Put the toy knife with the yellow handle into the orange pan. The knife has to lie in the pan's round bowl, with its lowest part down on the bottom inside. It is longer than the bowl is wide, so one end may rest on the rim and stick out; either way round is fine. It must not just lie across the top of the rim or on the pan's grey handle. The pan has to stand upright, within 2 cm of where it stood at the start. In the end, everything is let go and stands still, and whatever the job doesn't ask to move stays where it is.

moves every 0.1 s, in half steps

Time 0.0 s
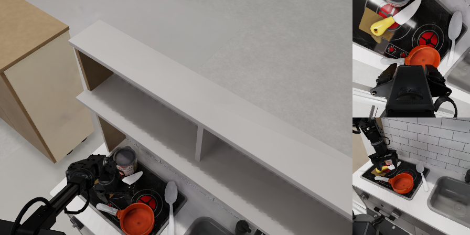C554 R464702332514599493402515509051

R493502507502514502500
R484502517505530503500
R484506525505536503500
R479508532507534505500
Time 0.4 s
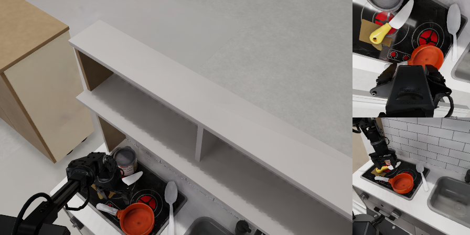C554 R463703334513599492406515530051

R479510532507532507500
R479512534507532507500
R479512534505534505500
R479514534507534505500
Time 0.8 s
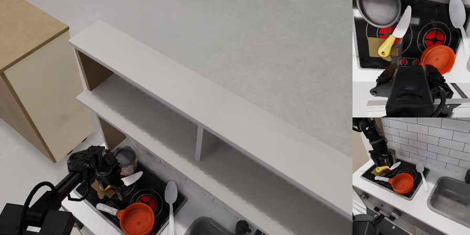C554 R461705339509599492416512553051

R481514533507534505500
R481516533507534505500
R479518534509534505500
R481520531507534505500
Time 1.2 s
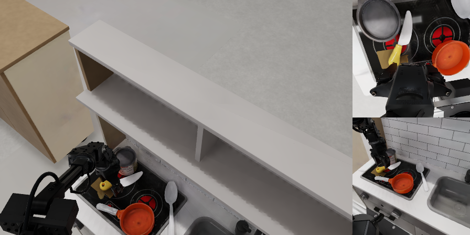C554 R458708344506600493432509573051

R485510523505518505500
R489512520505516503500
R489514520507522503500
R487516520507520505500
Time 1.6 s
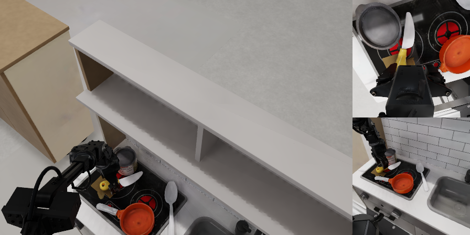C554 R457711346504600495443507582051

R490508514505512503500
R492506513505512503500
R492510513507514503500
R492514513507516503500
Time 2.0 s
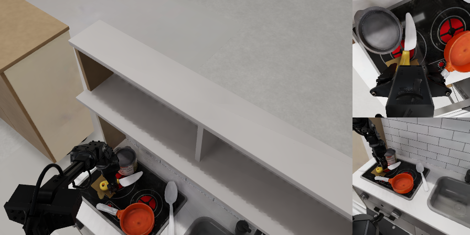C554 R456712348503600496450505587051

R490514512505516505500
R491512509503514506500
R493506507502508502500
R493502507
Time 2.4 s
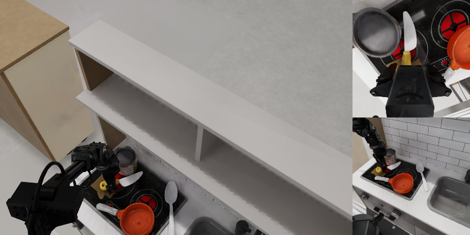C554 R455714348502600496457504590051

R495500509
R495500509
R497500509
R497500505
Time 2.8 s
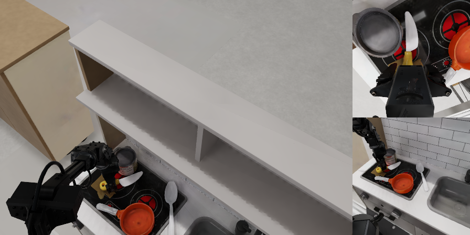C554 R455714348502600497457503590051

hold
hold
hold
hold
R500514500
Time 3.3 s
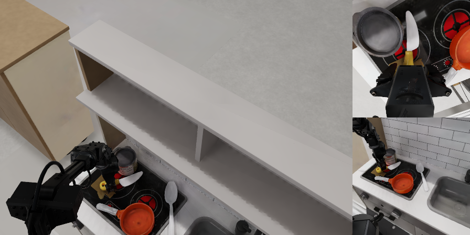C554 R455714349502600498457503590051

R500526502500504500500
R500530498
R499528496
R499520496
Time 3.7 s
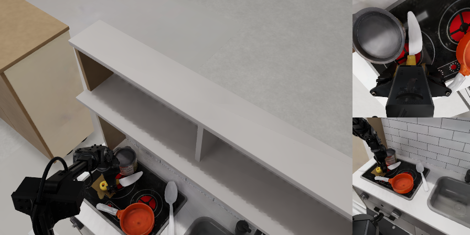C554 R455719350502600499458501591051

R499514496
R500506498500498500460
R499504496500500500460
R499502496500500500463
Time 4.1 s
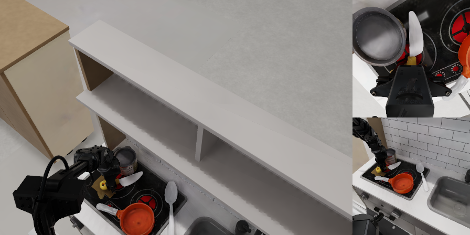C554 R455720350502600500458501591025

R499502496498500500476
R499504496498498500476
R499502494498498500476
R499488496502506498490
R500478498503514493490
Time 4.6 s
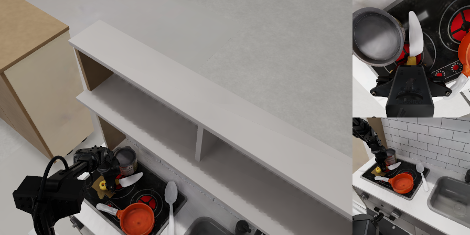C554 R455720350502600500463501593025

R503464493504520485490
R505450495505524479490
R507450493505526479490
R509458492505526479490
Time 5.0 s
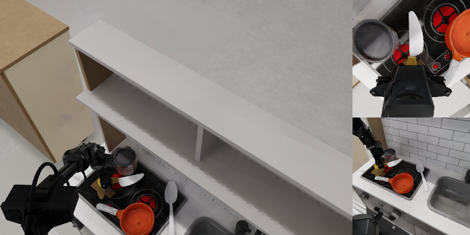C554 R456713348514599501480502598025

R505476495504514487490
R502490498
R504496497
R504494499
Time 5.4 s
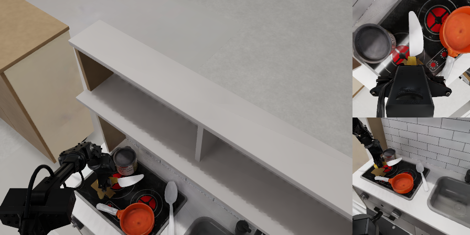C554 R456711347519598500487502599025

R504494499
R504492501
R502494502
hold
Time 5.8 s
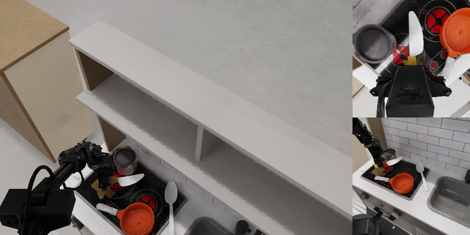C554 R457710347519598501486502599025

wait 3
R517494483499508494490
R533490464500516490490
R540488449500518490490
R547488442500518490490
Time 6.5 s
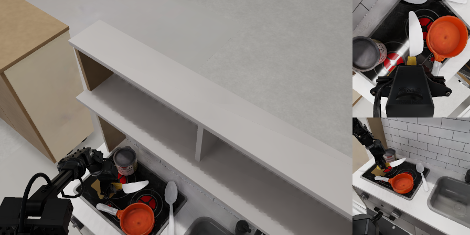C554 R462708340526596499494503600025

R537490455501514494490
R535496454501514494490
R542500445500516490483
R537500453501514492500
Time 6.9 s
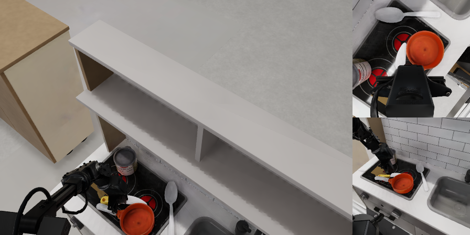C554 R470706329533594495503504600000

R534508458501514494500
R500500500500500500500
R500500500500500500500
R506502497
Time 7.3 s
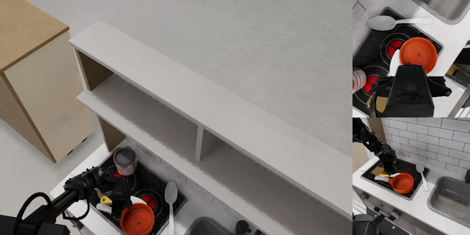C554 R472706326535594494507504600000

R501504496
hold
R484504517494500515530
R469506533488500528530
R466510542487500531521
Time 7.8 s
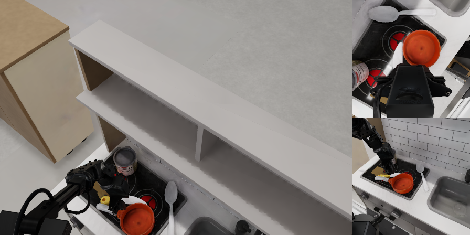C554 R469706329526596492506507600025

R471516535486500527500
R476516528487500520500
R481520519489500520500
R488524512489500522500
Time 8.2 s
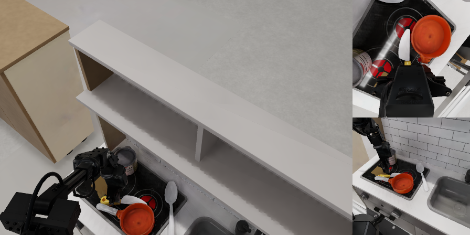C554 R463710335509598483502517599029

R491522509491502520500
R495518507492502515500
R500518502495502509500
R502518500
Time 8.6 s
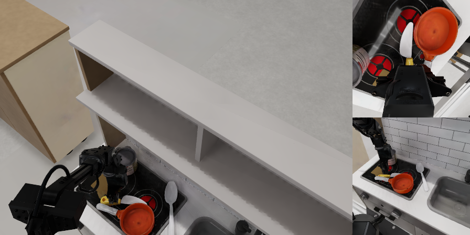C554 R461712335501598479500521598029

R502518498
R502518498
R502514500
R502508500
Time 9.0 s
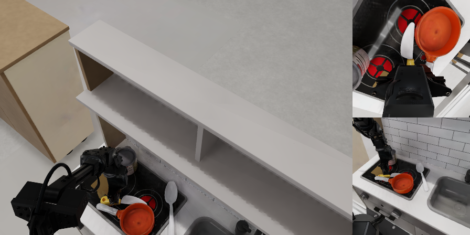C554 R461714336501598479500521598029

R502508500
R502506502
R500506502
R500506500
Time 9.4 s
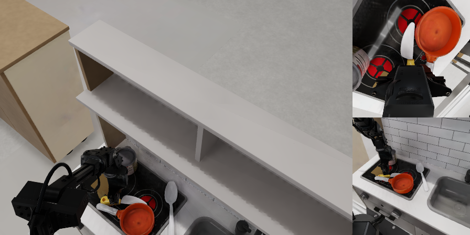C554 R461715336501598479501521598029

R502504500
hold
hold
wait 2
R497512496
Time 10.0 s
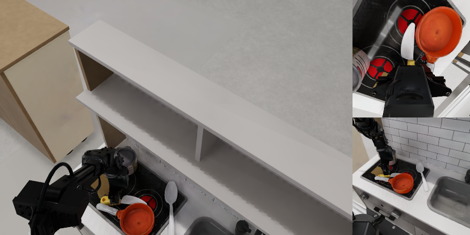C554 R461715336500598479501521598029

R493524493500496500500
R492526491498494500500
R493520495498494500500
R498514500510496500500
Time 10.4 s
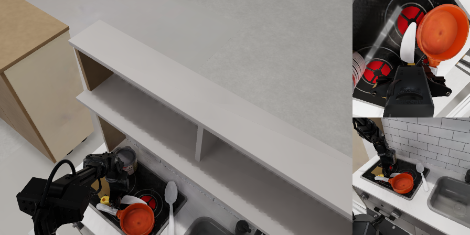C554 R461720335500598481499519598029

R500512502522498500500
R498506502526500500494
R499502506528500497494
R498500502516500499473
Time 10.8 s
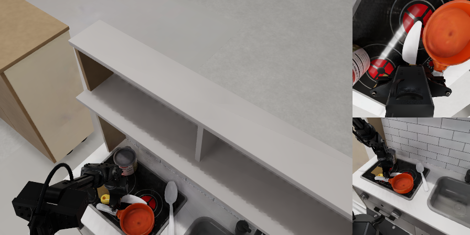C554 R461722337501600498497502600022

R498500498504500501475
R500500498500500500481
R500498498500500500481
R499498496500500500481
R496484501499502496490
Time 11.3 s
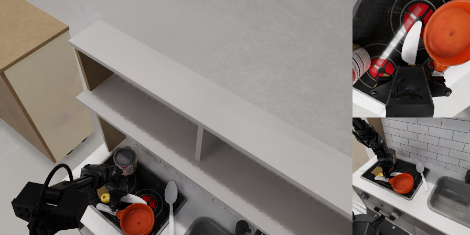C554 R461722337500600499498501600019

R492468501499504492490
R496452499497504484490
R502438502501502480490
R504442499502502477490
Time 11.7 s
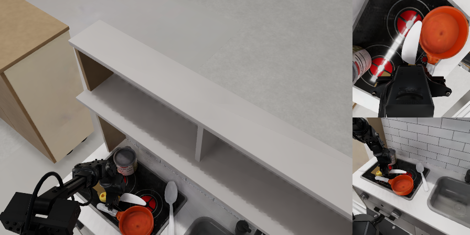C554 R462714335511599496504504600019

R505452495502504477490
R502470500502502488490
R498486502
R499494504
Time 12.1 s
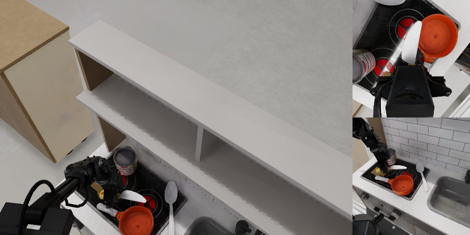C554 R463709334518598496507503600019

R498494502
R498494502
R498494502
R498496502
R498498502
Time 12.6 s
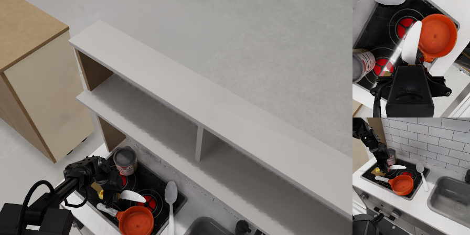C554 R463709334518598496506503600019

hold
hold
R518490485499500494490
R535482468500502488490
R547484452500504488490
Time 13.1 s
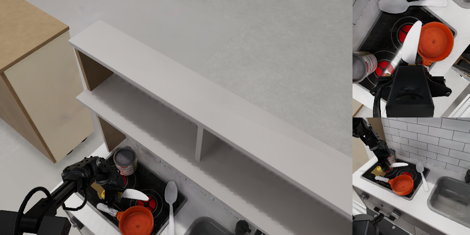C554 R465706334523597498504501600019

R554494443496506488490
R543498453499506492490
R539512455499504492490
R540522457498504490490
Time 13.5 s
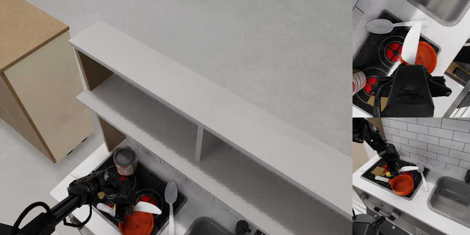C554 R475705323531595496507502600019

R532524462497506492490
R519528477499506492490
R510532484499504492490
R504530487497502494490
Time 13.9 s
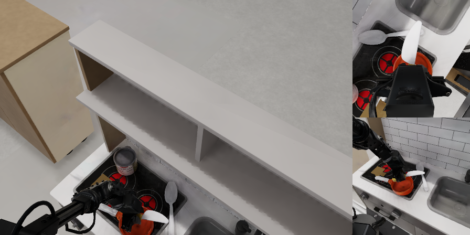C554 R480709320538592496510500599019

R501530492
R499528494
R499526494
R499520492
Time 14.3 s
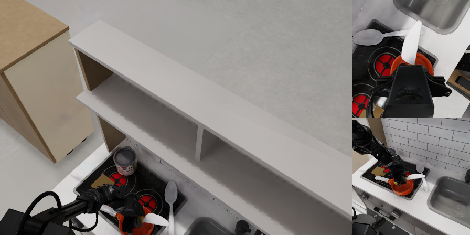C554 R480712319539592496511500599019

R499518492
R499520494
R499520494
R499516492
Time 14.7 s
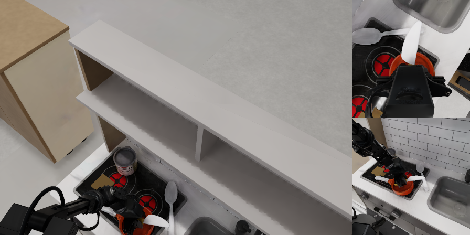C554 R480714319539592496511500599019

R499512492498500502514
R499508494498500502513
R499508494498500502511
R499508492
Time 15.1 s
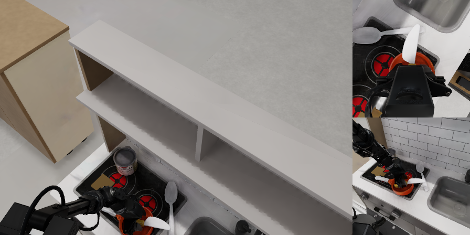C554 R480715319539592496510500599031

R499508494
R499506496
R500504498
hold
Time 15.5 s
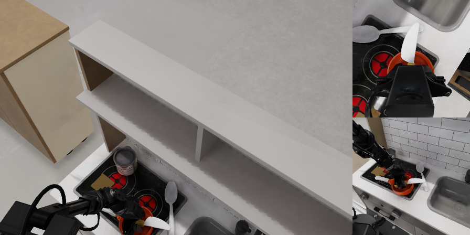C554 R480716319538592495510501600031

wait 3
R496484499
R490466502
R486448502500502500512
R487432508504500497512
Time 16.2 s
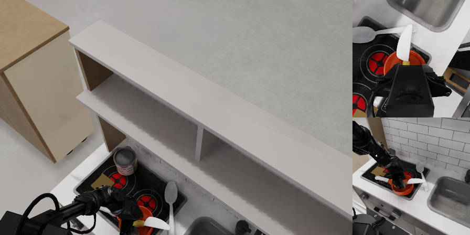C554 R478711316538592491512505599039

R487436510504498497514
R489444510504500499508
R493466509
R495484507
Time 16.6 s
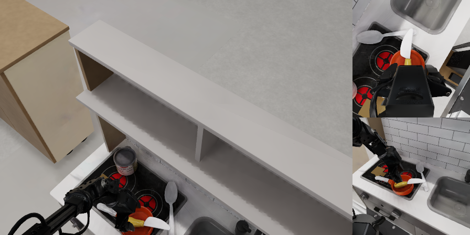C554 R477703317539592492512504599050

R497494505
R497494505
R496494503
R497494505
R497494505
hold
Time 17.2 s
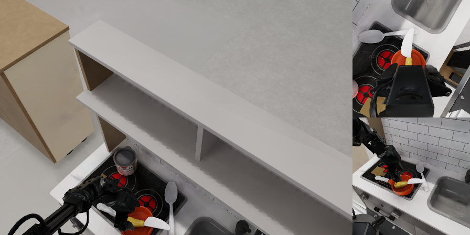C554 R477702318538592492512503599050

hold
hold
hold
hold
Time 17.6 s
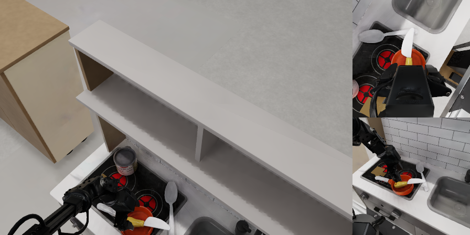C554 R477702318538592492512503599050

hold
hold
hold
hold
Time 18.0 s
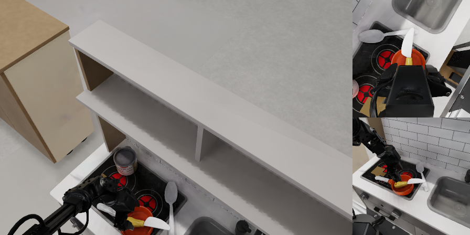C554 R477702318538592492512503599050

hold
hold
hold
hold
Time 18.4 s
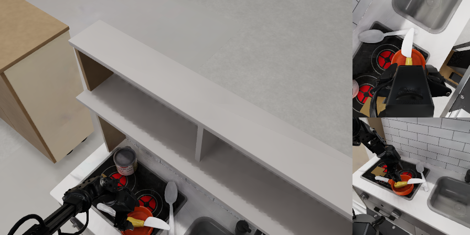C554 R477702318538592492512503599050

done
